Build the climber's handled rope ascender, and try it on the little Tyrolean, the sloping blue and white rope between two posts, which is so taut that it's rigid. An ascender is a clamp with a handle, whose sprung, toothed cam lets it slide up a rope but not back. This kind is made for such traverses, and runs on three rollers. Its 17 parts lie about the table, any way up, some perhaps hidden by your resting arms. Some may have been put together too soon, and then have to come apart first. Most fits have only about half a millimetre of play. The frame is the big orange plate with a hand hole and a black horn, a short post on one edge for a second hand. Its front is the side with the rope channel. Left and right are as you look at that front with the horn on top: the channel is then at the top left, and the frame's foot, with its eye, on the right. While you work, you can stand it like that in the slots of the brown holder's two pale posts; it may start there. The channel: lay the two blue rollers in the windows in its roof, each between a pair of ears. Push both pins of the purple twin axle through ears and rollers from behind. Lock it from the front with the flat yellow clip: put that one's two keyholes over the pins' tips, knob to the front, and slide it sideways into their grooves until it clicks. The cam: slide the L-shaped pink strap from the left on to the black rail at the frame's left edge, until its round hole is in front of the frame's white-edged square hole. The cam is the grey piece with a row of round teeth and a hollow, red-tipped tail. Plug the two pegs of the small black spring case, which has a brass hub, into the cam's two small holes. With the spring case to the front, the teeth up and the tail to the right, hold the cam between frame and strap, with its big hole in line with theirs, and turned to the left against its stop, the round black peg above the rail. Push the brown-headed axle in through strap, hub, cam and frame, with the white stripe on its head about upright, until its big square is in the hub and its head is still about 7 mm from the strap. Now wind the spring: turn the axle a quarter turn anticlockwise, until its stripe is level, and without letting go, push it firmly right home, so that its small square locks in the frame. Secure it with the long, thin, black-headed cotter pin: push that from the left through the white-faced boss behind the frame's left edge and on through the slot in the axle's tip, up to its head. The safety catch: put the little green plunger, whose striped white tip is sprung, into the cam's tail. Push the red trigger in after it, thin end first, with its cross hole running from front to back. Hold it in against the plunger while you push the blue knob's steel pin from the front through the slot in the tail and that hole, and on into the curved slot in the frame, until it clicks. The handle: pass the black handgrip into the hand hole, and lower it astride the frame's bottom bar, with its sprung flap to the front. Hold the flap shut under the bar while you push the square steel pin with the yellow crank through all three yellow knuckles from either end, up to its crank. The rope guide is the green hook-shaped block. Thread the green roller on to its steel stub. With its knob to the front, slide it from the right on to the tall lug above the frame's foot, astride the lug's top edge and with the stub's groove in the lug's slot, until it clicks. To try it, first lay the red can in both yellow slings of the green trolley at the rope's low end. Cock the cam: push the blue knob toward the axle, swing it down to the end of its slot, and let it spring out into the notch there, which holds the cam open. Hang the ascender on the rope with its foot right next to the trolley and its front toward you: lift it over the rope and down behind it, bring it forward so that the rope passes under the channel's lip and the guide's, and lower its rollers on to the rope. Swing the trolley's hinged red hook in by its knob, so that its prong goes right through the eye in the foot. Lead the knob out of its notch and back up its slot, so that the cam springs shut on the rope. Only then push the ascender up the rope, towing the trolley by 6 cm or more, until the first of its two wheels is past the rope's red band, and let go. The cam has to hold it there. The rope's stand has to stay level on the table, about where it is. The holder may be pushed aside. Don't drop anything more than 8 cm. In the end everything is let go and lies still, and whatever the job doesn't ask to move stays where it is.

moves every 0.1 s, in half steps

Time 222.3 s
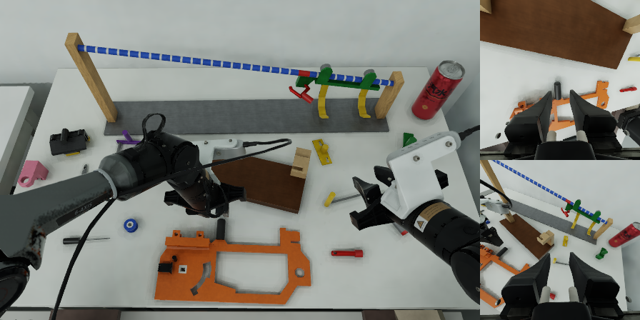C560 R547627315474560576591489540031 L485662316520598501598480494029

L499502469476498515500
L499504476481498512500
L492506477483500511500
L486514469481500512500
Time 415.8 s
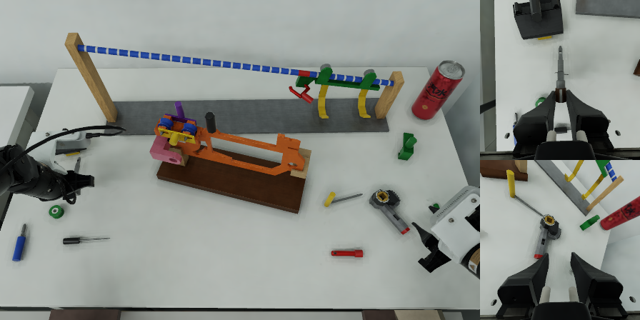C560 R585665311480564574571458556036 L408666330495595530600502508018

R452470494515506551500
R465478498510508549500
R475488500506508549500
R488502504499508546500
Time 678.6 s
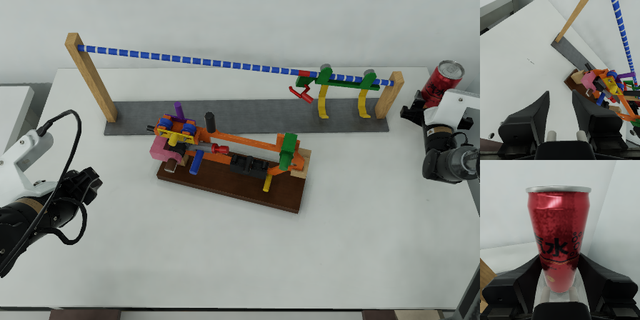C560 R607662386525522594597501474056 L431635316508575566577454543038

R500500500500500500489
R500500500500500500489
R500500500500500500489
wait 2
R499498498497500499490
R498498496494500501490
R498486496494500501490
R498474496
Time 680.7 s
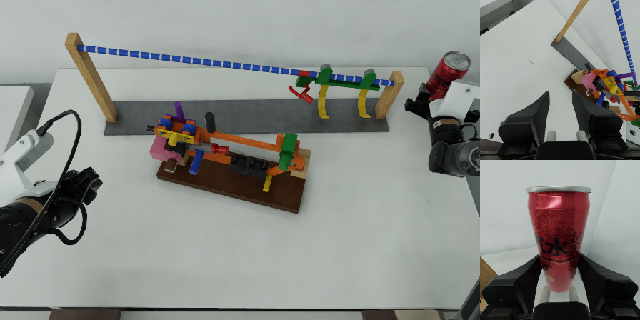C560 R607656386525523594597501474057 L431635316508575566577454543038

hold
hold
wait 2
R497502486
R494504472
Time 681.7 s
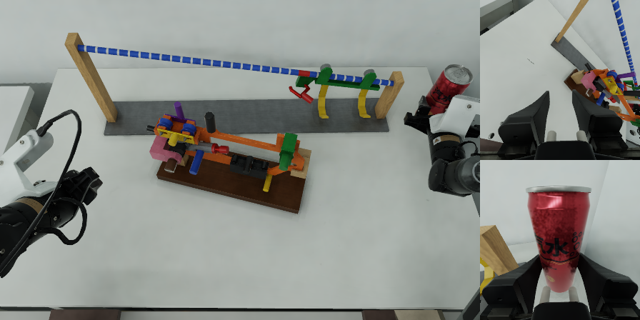C560 R603656374525523594597501474057 L431635316508575566577454543038

R434504410495494530490
R409498422499492553490
R391498447502490576490
R382504465501488588490
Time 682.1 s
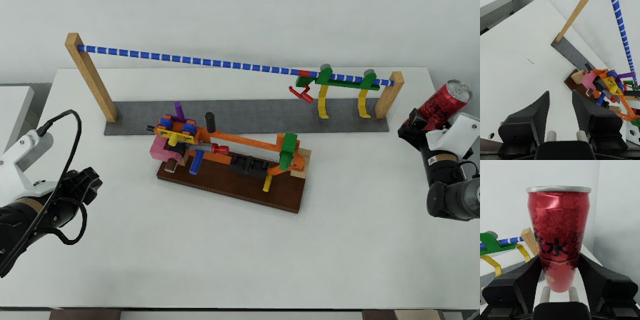C560 R594651363519525595594523475057 L431635316508575566577454543038

R385518475495490593490
R389528478490492596490
R391534478483494597490
R394536479478494595490
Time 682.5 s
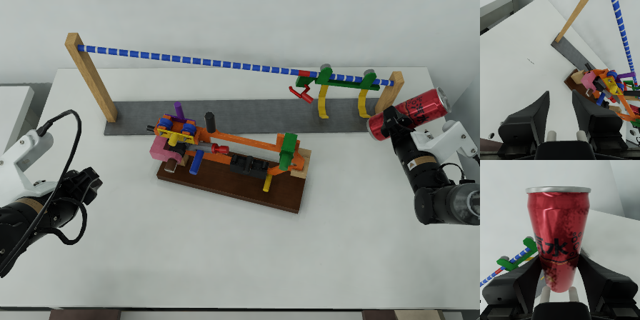C560 R575649360500528596565573479057 L431635316508575566577454543038

R398536479475496595490
R400536478472496592490
R407530486472498585490
R415524493473498578490
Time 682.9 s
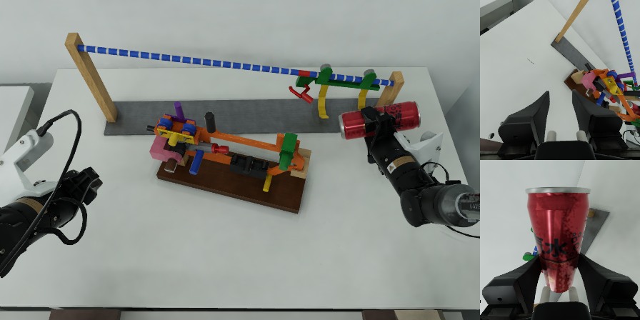C560 R560649358484532593521594472057 L431635316508575566577454543038

R435526514479498559490
R452528534484500542490
R473544535486500521490
R485564524483500507490
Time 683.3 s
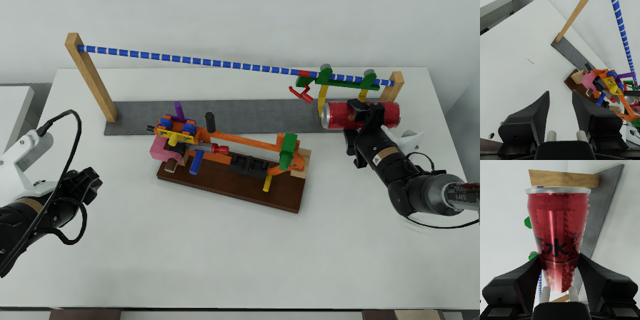C560 R553649363477531592498595468057 L431635316508575566577454543038

R493562508484498499490
R494550501487498498490
R495538498489498497490
R495532498491498496490
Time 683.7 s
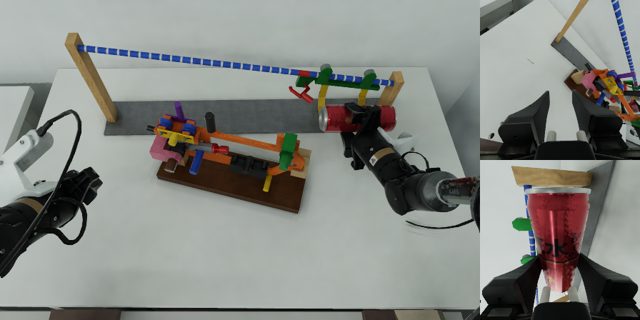C560 R553652364477533592497594466057 L431635316508575566577454543038

R495532498491498496490
R495532498491498496490
R496528497492498498490
R499520498495498496490
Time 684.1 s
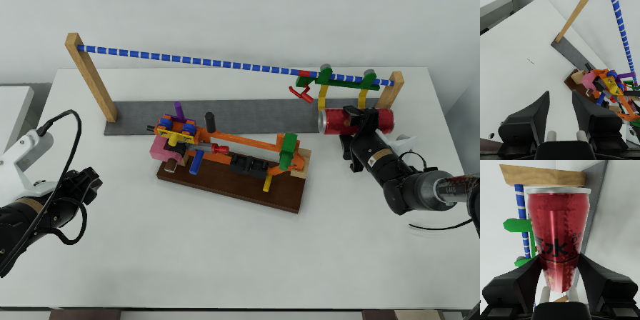C560 R553655364477536590498593463057 L431635316508575566577454543038

R497510499
hold
hold
hold
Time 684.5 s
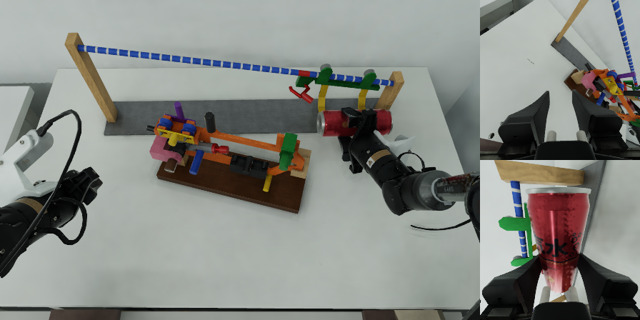C560 R552656364477537590500593462057 L431635316508575566577454543038

hold
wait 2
R499496512
R498494522
R498494526
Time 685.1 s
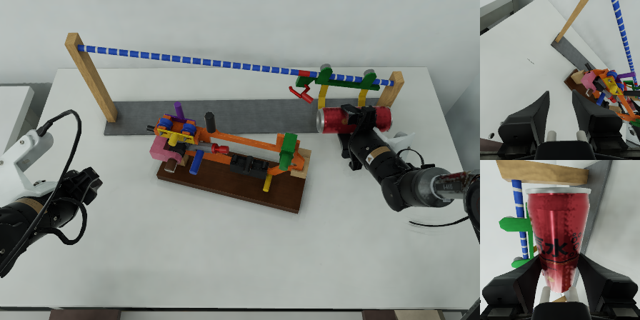C560 R552655366477536590500593463057 L431635316508575566577454543038

R498498517
R498502513
R498504513
R497502511
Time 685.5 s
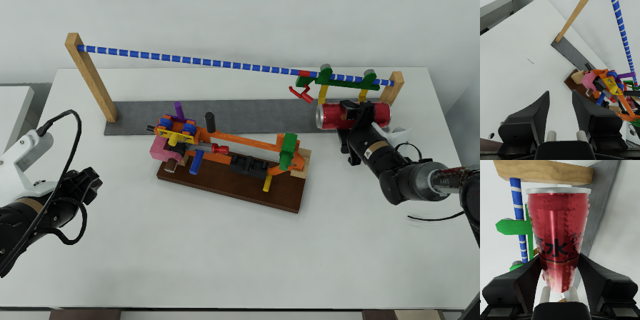C560 R552656368477537590500593462057 L431635316508575566577454543038

R497502511
R497500511
R498500510
R498498508
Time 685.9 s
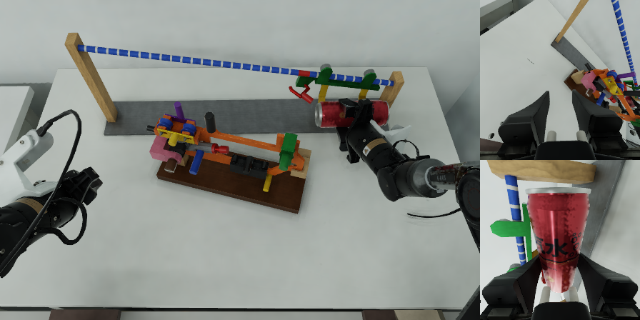C560 R552656370477537590500593462057 L431635316508575566577454543038

R497498506
R497498506
R497498504
hold
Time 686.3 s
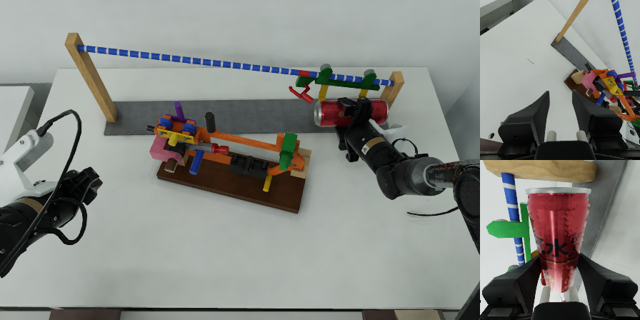C560 R552657371477537590500593462057 L431635316508575566577454543038

hold
R500496500
R500496500
R498494501
R498496501
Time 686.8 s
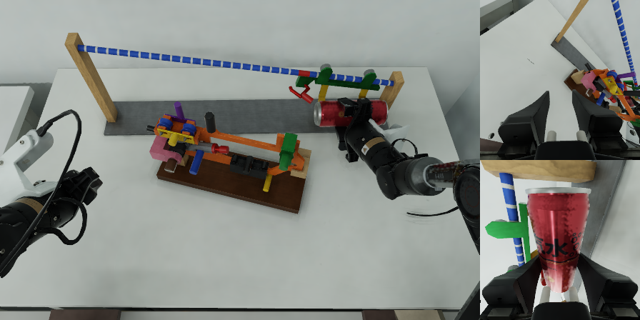C560 R552657371477537590500592462057 L431635316508575566577454543038

R500496500
R500496500
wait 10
R501498511503500501490
R504496520
R501496524
R503504523
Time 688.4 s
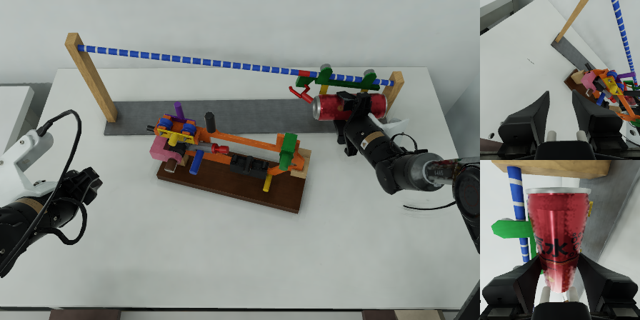C560 R551654374476534591499593465057 L431635316508575566577454543038

R505512518
R507516517
R507516514
R507514514
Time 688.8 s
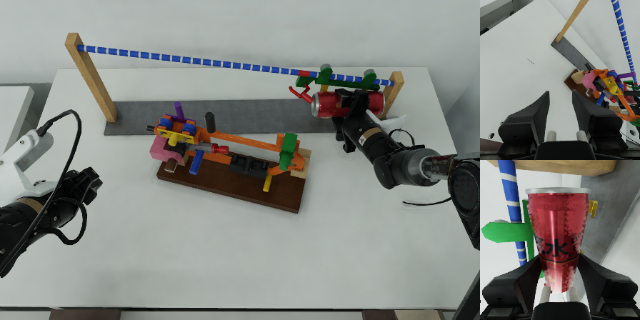C560 R551655376476535591500593464057 L431635316508575566577454543038

R508514511
R508514511
R509516509
R509518509
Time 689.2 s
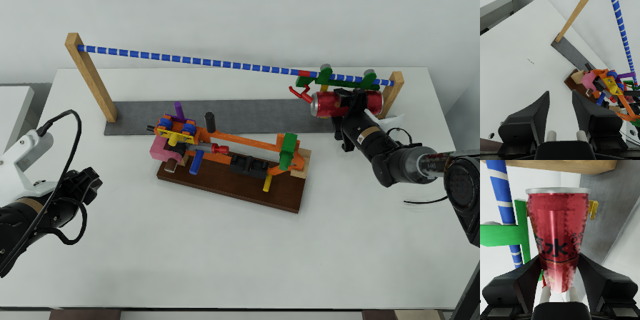C560 R550657378476536590500593463057 L431635316508575566577454543038

R510514506
R509508504
R509502504
R509502504
R509502504
R509502504
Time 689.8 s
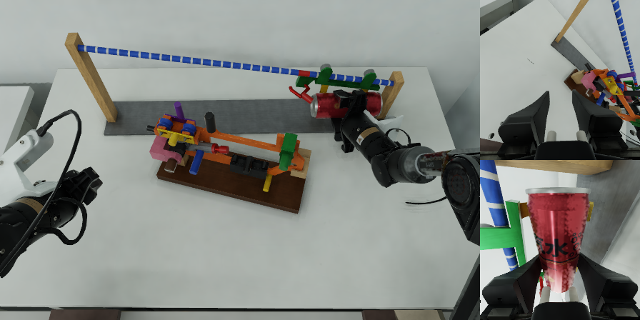C560 R551658378476536590499593463057 L431635316508575566577454543038

R508502502
R504500500
hold
hold
hold
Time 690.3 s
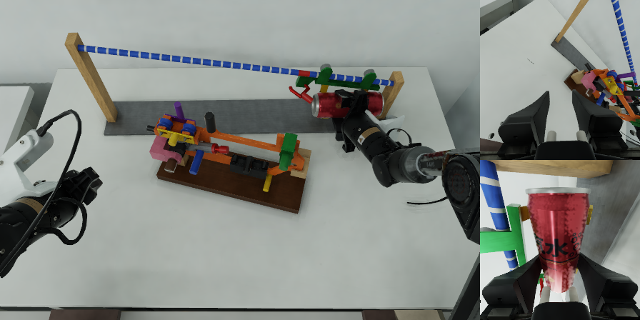C560 R551659378476536590499593463057 L431635316508575566577454543038

R500500500500500500514 L529476525520512494500
R500500500500500500511 L557452549537522489500
R505506479497500499507 L591444556546534489492
R510514459493502499500 L610450550545540492492
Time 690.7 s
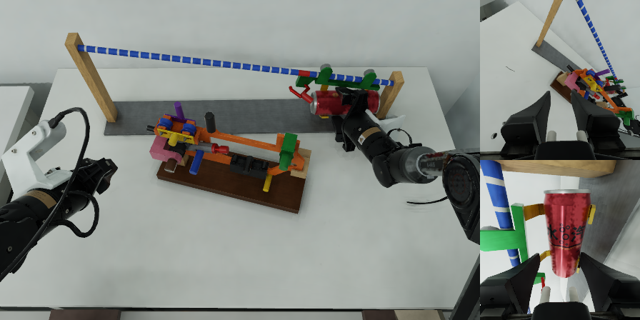C560 R551657378476534591499594465067 L441629322521563575580445524032

R513510448493502499500 L611460539541540496500
R516514444488502499500 L604464531541536501500
R517520441486502499500 L589468523539528504500
R517526439484502499500 L577472521540522506500
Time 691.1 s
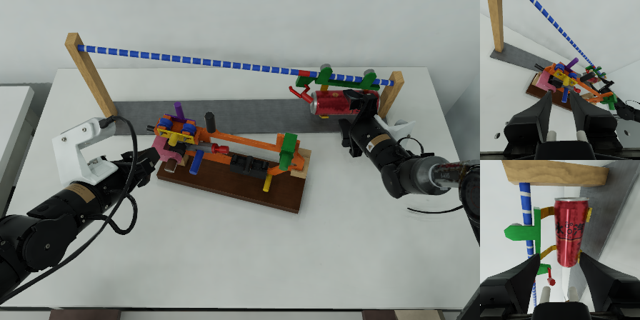C560 R554653371477532592499594467067 L458626327537549579584445495030

R517524446487498489500 L562480515536514513500
R520520456491496478500 L551486511534506518500
R526520459496492454500 L532498508533498528500
R531524456497488434500 L514508506529492534500
